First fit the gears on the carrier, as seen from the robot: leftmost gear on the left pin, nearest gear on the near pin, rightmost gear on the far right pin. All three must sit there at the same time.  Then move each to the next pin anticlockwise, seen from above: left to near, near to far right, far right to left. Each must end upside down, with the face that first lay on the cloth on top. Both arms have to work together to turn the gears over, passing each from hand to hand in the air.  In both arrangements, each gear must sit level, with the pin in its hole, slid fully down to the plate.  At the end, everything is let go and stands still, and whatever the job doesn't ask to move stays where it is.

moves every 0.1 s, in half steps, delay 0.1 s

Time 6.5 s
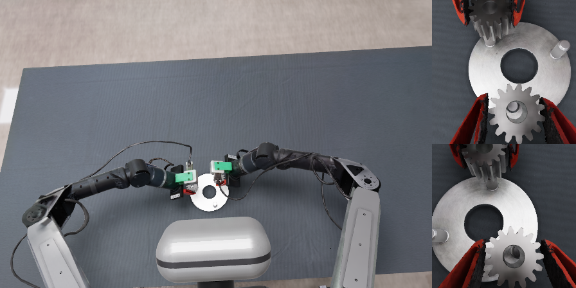C567 R496784337436577496494500600042 L475784329564577504506500400042

R498496504
R500496502
R500496502
hold
hold
hold
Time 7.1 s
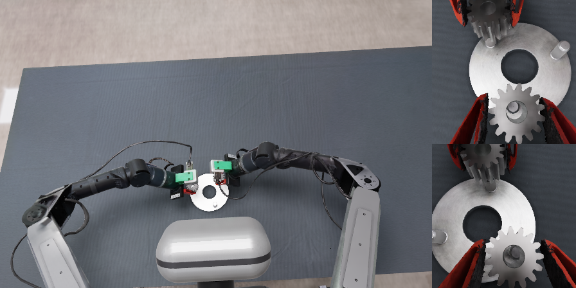C567 R495784337436577497494500600042 L475784329564577504506500400042

hold
R500502502 L502504500
R500506506 L504510500
R498508506 L504516500
R496508502 L502520498
R496506498 L500520496
R496504494 L500518496
R498504494 L498512496
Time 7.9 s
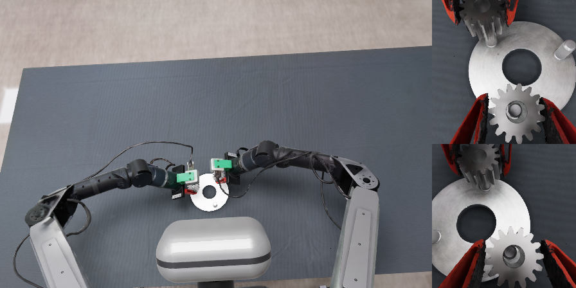C567 R495785339436577497495499600042 L476786330564576504506501400042

R498504496 L498508496
R498506496 L498506496
R498504496 L498506496
L498506496
L498506498
